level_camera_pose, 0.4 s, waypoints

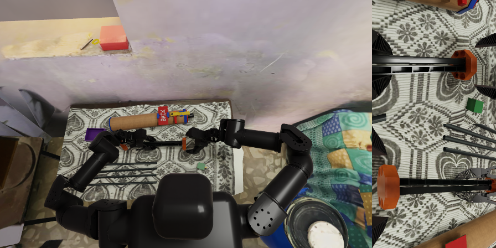R -5 1089 293, -66 75 -1, -1 0 100, 85. L -190 1108 292, 64 76 1, 2 0 -100, 30. Camera 1153, -1 94 35, 100 1 0
R499772323434575499499500600085 L452777323564576501502500400030

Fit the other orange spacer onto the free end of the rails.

R484765324435576500499499600052 L452777323564576501502500400010
